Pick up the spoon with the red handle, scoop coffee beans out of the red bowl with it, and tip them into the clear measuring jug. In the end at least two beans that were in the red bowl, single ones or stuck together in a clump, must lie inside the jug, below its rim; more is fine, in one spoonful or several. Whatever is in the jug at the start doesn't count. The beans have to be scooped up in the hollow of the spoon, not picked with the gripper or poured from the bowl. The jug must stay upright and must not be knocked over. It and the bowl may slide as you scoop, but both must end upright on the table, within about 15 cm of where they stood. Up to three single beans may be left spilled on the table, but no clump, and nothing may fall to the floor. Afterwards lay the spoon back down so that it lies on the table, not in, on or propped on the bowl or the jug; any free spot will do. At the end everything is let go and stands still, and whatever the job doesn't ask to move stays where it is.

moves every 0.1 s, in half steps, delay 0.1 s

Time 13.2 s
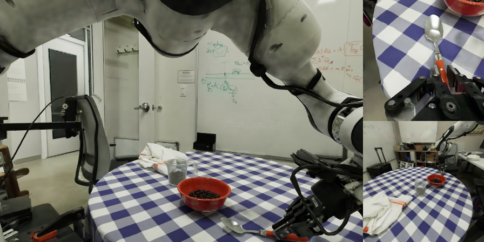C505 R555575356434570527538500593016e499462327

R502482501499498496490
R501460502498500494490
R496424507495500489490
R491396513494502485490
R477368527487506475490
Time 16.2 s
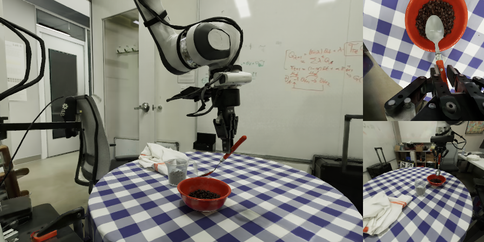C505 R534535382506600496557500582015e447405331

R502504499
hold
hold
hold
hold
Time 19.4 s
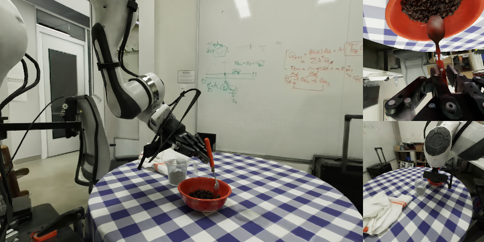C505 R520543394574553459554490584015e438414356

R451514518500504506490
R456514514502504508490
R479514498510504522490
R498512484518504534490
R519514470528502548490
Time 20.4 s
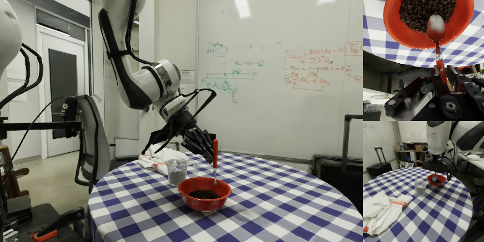C505 R526543391560573467558489580015e442410347

R460512499504496515490
R464510498504496513490
R470508496503496512490
R480506495502498508490
R488506495
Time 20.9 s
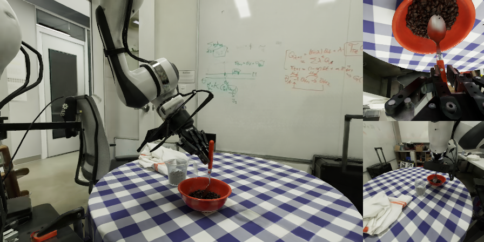C505 R521544392556577469557491581015e441409345

R497506497
R501506498
R504504499
R504504499
R502504499
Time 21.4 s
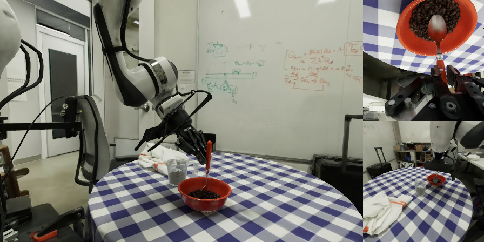C505 R520544391555578470557491581015e441408344

R502504499
R502504499
R502504499
R502504499
R502504499
R502504499
R505506509496498507490
R505506517492498515490
R507510517498498523490
R510514514508498527490
R515518508517498532490
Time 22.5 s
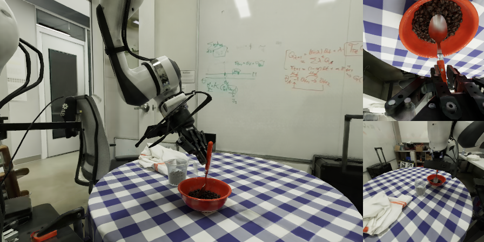C505 R521545392546583469558498581015e444409343

R518522503525498539490
R513528503533498543490
R513528501535498544490
R516524498536496546490
R512524499536496548490
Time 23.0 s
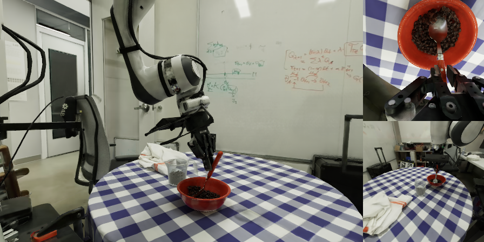C505 R524551390521597485560499580015e450410340

R511528501536496548490
R514530504536496548490
R519530509536494546490
R520530511534494547490
R516524514531494543490
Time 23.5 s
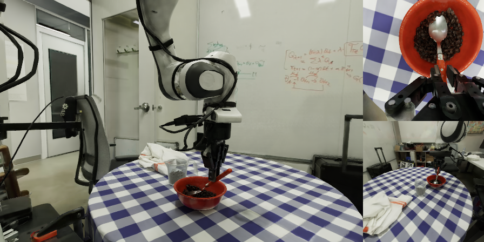C505 R526558387488599511560499580015e462414335

R516520518528496540490
R514512519524496535490
R516504518521496529490
R520494513520496526490
R527488507518496526490
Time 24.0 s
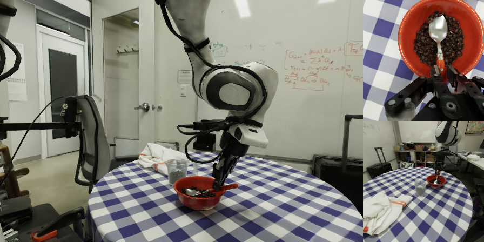C505 R527562386470593523560499580015e472419331

R535472500517496522490
R542462494514496519490
R542450492511496516490
R540442493510496514490
R531442498510496514490
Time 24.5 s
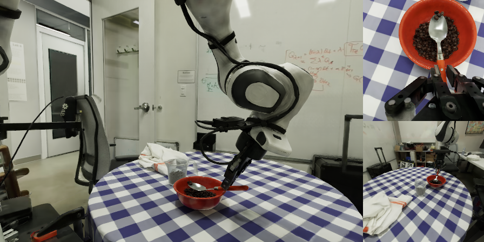C505 R534558383461587531560499580015e477422327

R525444499508498514490
R515458502505498511490
R508472506504498507490
R503482510502496506490
R499486511
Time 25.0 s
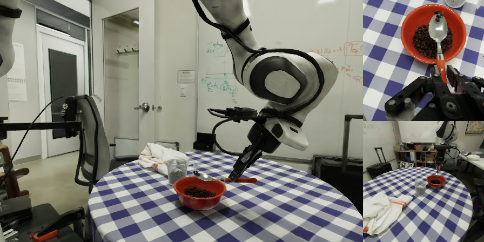C505 R537553381457584534560499580015e478423325

R501486510
R500484508
R502486506
R501490504
hold
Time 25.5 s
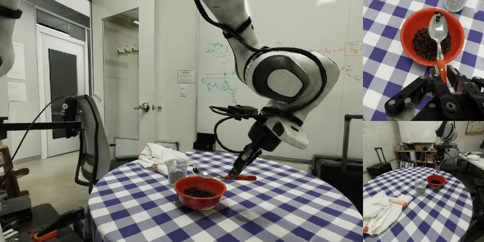C505 R537551383455583534559499581015e478423325

hold
R498504499
R499504496
R499504496
R501502496
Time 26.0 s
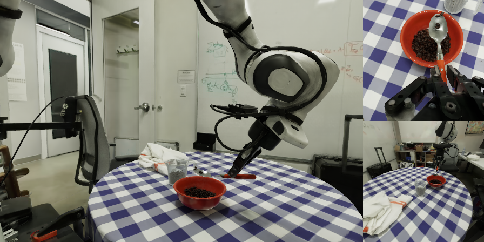C505 R537551383455582534559499581015e478423326

R501502496
R503500495
R501500496
hold
hold
